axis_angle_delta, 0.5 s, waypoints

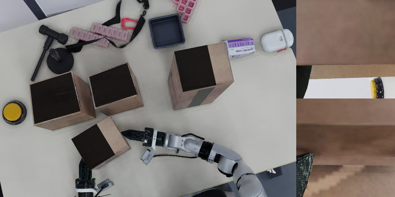R 314 148 102, 46 89 0, -1 0 100, 82. L 278 296 104, 95 -30 2, 2 1 -100, 82. Camera 200 105 1547, 14 -5 -99, -33 -94 0

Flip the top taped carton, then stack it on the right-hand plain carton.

right position: -0.6 -3.0 0.4; rotation: 0.10 -0.08 0.99 4.4
left position: -1.3 2.6 1.1; rotation: 0.36 -0.10 -0.93 4.3
